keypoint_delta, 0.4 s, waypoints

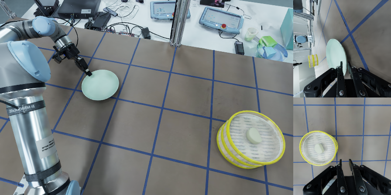R 584 547 147, 1 100 0, 97 -1 -23, 30. L -315 752 584, 56 64 -52, -47 77 43, 21. Camera 785, 0 87 50, 100 -1 0

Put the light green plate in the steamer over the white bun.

R500500500496500501504500499 L505504497510483490490516509
